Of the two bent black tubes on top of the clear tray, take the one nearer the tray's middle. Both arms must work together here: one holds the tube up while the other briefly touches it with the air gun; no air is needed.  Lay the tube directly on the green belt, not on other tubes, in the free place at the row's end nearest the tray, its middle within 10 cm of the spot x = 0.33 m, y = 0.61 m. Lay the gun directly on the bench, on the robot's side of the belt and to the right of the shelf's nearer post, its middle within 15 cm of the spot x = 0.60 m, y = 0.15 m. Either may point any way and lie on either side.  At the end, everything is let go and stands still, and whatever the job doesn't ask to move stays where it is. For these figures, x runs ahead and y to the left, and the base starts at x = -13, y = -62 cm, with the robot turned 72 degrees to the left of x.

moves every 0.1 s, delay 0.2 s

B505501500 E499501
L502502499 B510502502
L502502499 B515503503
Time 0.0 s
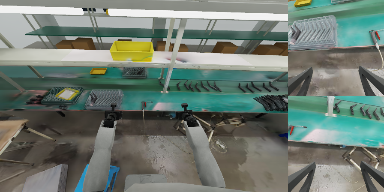C549 R592687363510561579599483501089e584657212 L441686359490561579599514502089e455657209 E500549

L502501500 B518504503
B519504503
B519504503
B519504503
B519505503
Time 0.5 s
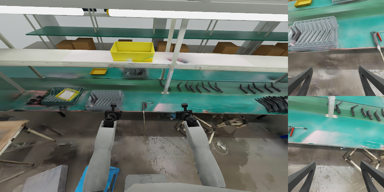C549 R592687363510561579599483501089e584657211 L441686359490561579599514502089e455657208 E500549

B519505503
B519505503
B519505503
B519504503
B519504503
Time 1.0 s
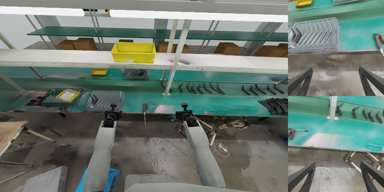C549 R592687363510561579599483501089e584657211 L441686359490561579599514502089e455657208 E500549

B519504503
B519504503
B520505503
B519505503
B520505503
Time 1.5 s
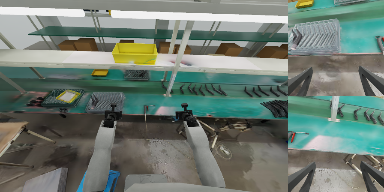C549 R592687363510561579599483501089e584657211 L441686359490561579599514502089e455657208 E500549

B519505503
B519504503
B519504503
B519504503
B520504503
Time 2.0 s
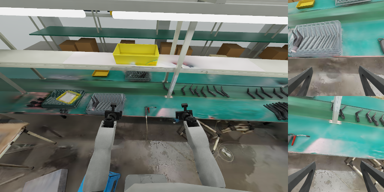C549 R592687363510561579599483501089e584657211 L441686359490561579599514502089e455657208 E500549

B520505503
B520505503
B519505503
B519505503
B519504503
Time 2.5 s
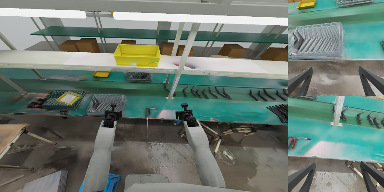C549 R592687363510561579599483501089e584657211 L441686359490561579599514502089e455657208 E500549

B519504503
B519504503
B519505504
B519505503
B519505503
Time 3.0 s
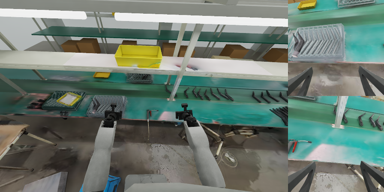C549 R592687363510561579599483501089e584657211 L441686359490561579599514502089e455657208 E500549

B520504503
B520504503
B520504503
B519505503
B519505503
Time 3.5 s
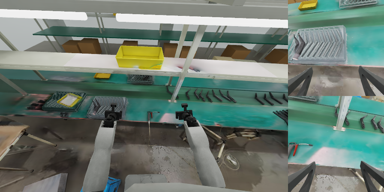C549 R592687363510561579599483501089e584657211 L441686359490561579599514502089e455657208 E500549

B519505503
B519504503
B520504503
B519504503
B519504503
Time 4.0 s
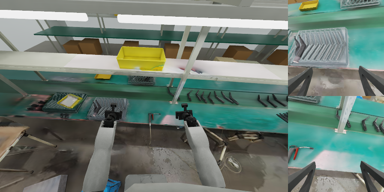C549 R592687363510561579599483501089e584657211 L441686359490561579599514502089e455657208 E500549

B519505504
B519505504
B520505503
B520504503
B520504503
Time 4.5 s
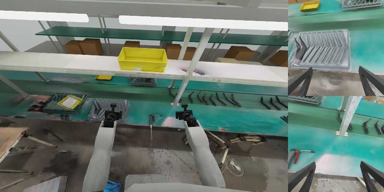C549 R592687363510561579599483501089e584657211 L441686359490561579599514502089e455657208 E500549

B519504503
B519505503
B519505503
B519505503
B520504503
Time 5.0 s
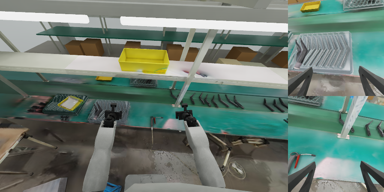C549 R592687363510561579599483501089e584657211 L441686359490561579599514502089e455657208 E500549

B520504503
B520504503
B519504503
B519505503
B519505503
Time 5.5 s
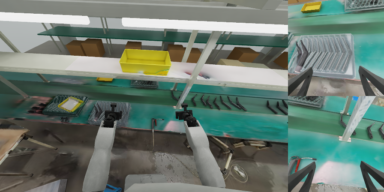C549 R592687363510561579599483501089e584657211 L441686359490561579599514502089e455657208 E500549

B519505503
B519504504
B519504503
B519504503
B519505503
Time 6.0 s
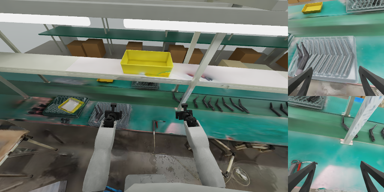C549 R592687363510561579599483501089e584657211 L441686359490561579599514502089e455657208 E500549

B520505503
B520505503
B520504503
B520504503
B519504503
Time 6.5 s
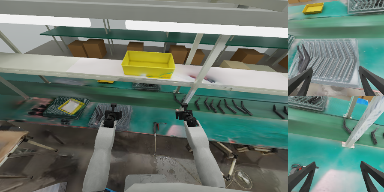C549 R592687363510561579599483501089e584657211 L441686359490561579599514502089e455657208 E500549

B519504504
B519505504
B519505503
B519505503
B519504503
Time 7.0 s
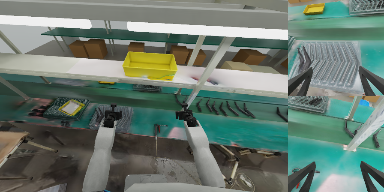C549 R592687363510561579599483501089e584657211 L441686359490561579599514502089e455657208 E500549

B520504503
B520504503
B520504503
B520505503
B519505503
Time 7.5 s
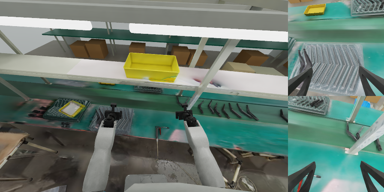C549 R592687363510561579599483501089e584657211 L441686359490561579599514502089e455657208 E500549

B519505503
B519504503
B519504503
B514503502
B510502502
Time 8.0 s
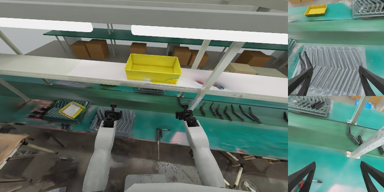C549 R592687363510561579599483501089e584657211 L441686359490561579599514502089e455657207 E500549

B505502501
hold
hold
hold
hold
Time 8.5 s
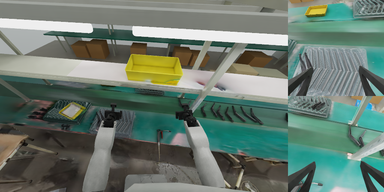C549 R592687363510561579599483501089e584657210 L441686359490561579599514502089e455657208 E500549

R494506494 L495504500499498499500
R489512489499500501500 L489508501498496498500
R479525477498499502490 L481515502497493497490
R469534470497498504490 L476519503496490496490
R462543461496498504486 L471524504494488495486
R460546457496499504491 L470527505493487494491
R457548455496499505486 L468528506494486494486
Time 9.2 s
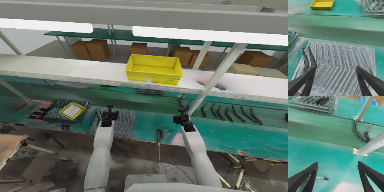C549 R582698353506563577599487503075e579656202 L431694359482566573598510514075e458657213 E500549

R457549454496498505491 L468526507494486494490
R459549454496498505486 L470527507494487493486
R461548455496499504491 L469527507494487493491e500495531
R465543460496499503489 L473523507495488495489e496495528
R467537465496499503494e496496483 L476520506495490496493
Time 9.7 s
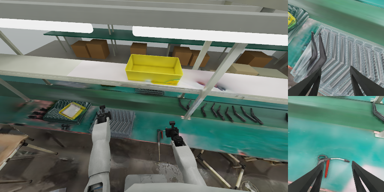C549 R562720332499567574600495506051e571655188 L412708361473576559592503538051e462656226 E500549

R476527474497499503493e502497489 L480514505496492497492
R483522479498499502500 L483510504497494497500
R494515486 L491508504499496497500
R493513488499500501500 L493507502499497498500
R495508492e507500498 L496504502e492499504
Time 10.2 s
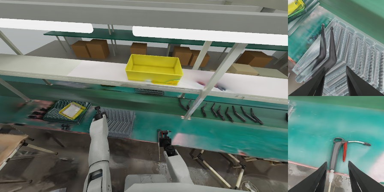C549 R550733319495570571600500508041e568653181 L402715362470581551587501550040e461654235 E500549

R495505495e508500499 L496503501499498500500e491499501
R497502497 L494501500
R504502499 L497500500
R503501500
R502501500
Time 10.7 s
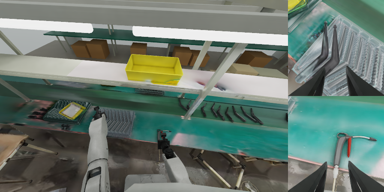C549 R547735317493570571600501509041e569653180 L400717362469582548585501553040e459653237 E500549

R502501500
R502501499
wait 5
R500507506500502500500 L496507506
R499515513500504500500 L492514512
R498526523499507500494 L485524521
R492528535500509501494 L481529529
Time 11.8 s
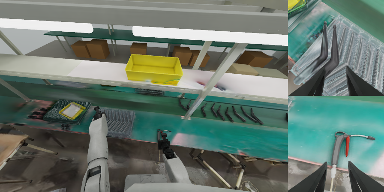C549 R550740317496571570600499506041e568654184 L399721364469582548585501553040e457651241 E500549

R490526533501507502500e490507544 L482526526500499500495
R491522526501504501500e499505537 L485520521500499500495
R498518516 L491516515
R505517511500502499500 L494517508
R501515507 L496514506
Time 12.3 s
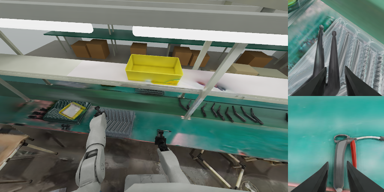C549 R546752329503571571600501495036e563656199 L393734374469582549584500554035e450644256 E500549

R498514505e506501515 L496513504
R500512504e509501514 L496511503
R500509505 L499510503
R503505505 L500507502
R500500500 L500500500 B500500500
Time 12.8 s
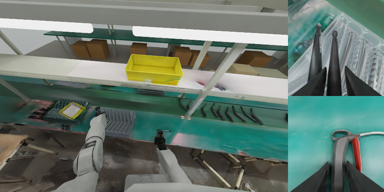C549 R547759331504570571600501494036e564657205 L391741376469582548584500554035e446639265 E500549

R500500500 L500500500
R502498500
R501497500 L501502499
R500498500 L502502499
L502502499
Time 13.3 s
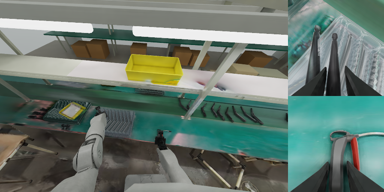C549 R547758331504571571600500494036e564657206 L391740378469581549584500554035e446638267 E500549

L502502499
L501501499
hold
R499499500501500500474 L501500500500500500475
R499500500501500500474 L501499500500500500475
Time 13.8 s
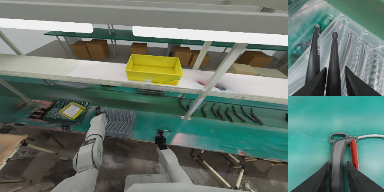C549 R547758331504571571600500494036e565657206 L391740377469582549584500554035e446638267 E500549

R499500500500500500483 L500500500500500499484
R499499500500500500484 L499500500500499500484
R499499500500500500484 L500500500500500500484
R500492500 L501491499
R500483500 L499480500
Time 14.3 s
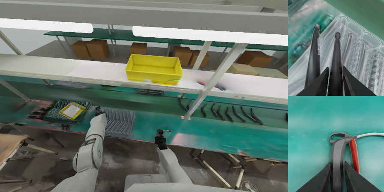C549 R547758331504570571600501494027e565657205 L391740377469582549584500554027e446639265 E500549

R498468501501499500490 L502464501
R499476502 L505474500
R500471503502498499490e515499488 L507468501502502499490
R492472501503489497490e526500489 L525472495500512499490
R486468505506481495490 L541468498501521501490
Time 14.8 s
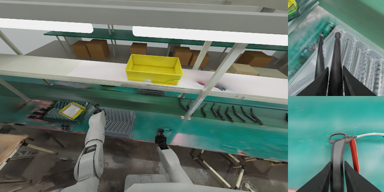C549 R546749330504572570600500495027e568657200 L392728377470582548586501552027e448644256 E500549

R488480504505479494490 L550486494500526501490
R489486504504480494490 L547496491499525501490
R487490505505480494490 L542499490499525502490
R486489509506480494490 L539496493500525502490
R486487511506480494490 L537495494500524502490
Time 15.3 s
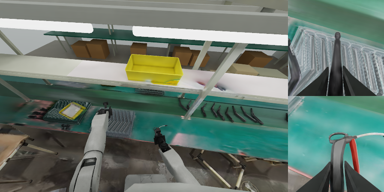C549 R537741328484567572595491530027e582656199 L421721376496582556599498510027e445649243 E500549

R487488511506480494490 L538491498502524502490
R486489510506479494490 L543491499502525501490
R485489510506479494490 L543493498501526502490
R486490510506480494490 L541492500501525502490
R487490511506480495490 L541489503502525501490
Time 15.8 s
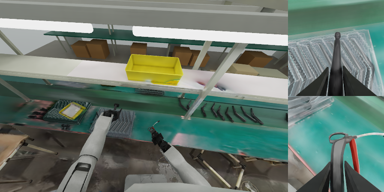C549 R527738329463564567576479561027e594655207 L446721371522583552593498464027e435648239 E500549

R486490510506480495490 L543488504502525501490
R486489511506480494490 L542490503502525502490
R485489511506480494490 L543492503502525501490
R484489511506480495490 L544492502501525501490
R487489511506483496490 L538492504501521501490
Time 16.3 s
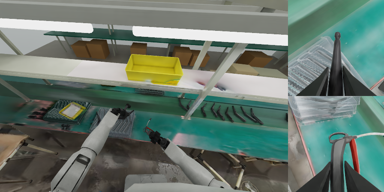C549 R518736329446564555546468583027e601653218 L472718370543582537566499425027e430644247 E500549

R489490510505485496490 L533491506502518500490
R491492509504488497490 L526493505501514500490
R492492508503490498490 L523494504501511500490
R495493507503493498490 L518495504501508500490
R496493507503495499490 L514497502501506500490
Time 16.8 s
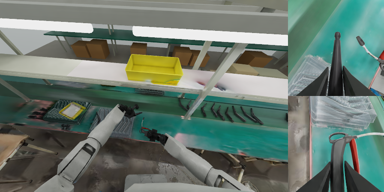C549 R513734331437564544523461589027e604651227 L487716370552583522540500408027e432640256 E500549

R497495505502497500490 L508498502501504500490
R498496504501498500490 L504498502
R499496504 L502498502
R499495504 L501498502
R499495504 L501499502
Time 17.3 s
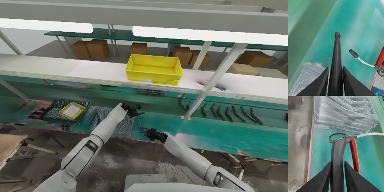C549 R512734331436564542518460590027e605650230 L491716370553582520534500406027e434639259 E500549

R499495504 L501499502
R498496503 L501498502
R498497502 L501498502
R499498501
hold
hold
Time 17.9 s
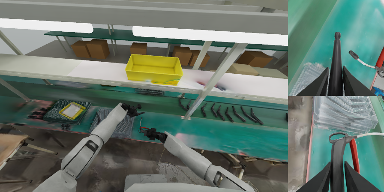C549 R511733332436564542517459590027e605650231 L491715370553582520534500406027e434639259 E500549

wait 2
R499497504
R499495508
R499491513
R500490515
R501492515
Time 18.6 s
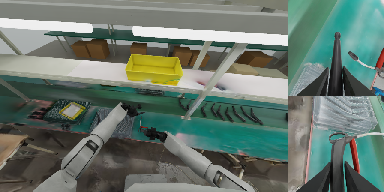C549 R511731333435564541516459590027e605650232 L491715370553582520534500406027e434639259 E500549

R500493513
R498494511
R498495509
R498495509 L501500498
R498495509 L501501498
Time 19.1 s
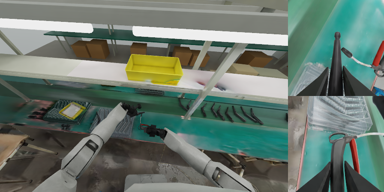C549 R511729338436565541515459590027e604649235 L490715371552583521535502406027e434639260 E500549

R499496508 L501501498
R500496507
R500497505 L501500498
R500497505 L501500498
R500497505 L501500498
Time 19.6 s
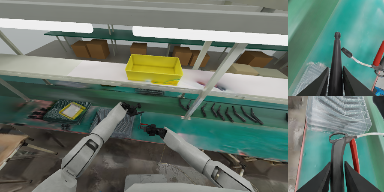C549 R510728339436565541515459590027e604649235 L490715372552583521535502406027e434639260 E500549

R500497505
R500497505
R500498504 L501501498
R501498504 L502501498
R501498504 L502501498
R503503496 L500497504
R505507489 L498494510
R521512481498506501490 L496498504500493500490
R535516474494509503490 L495503497501485500490
R554519472490515504490 L493511484501480501490
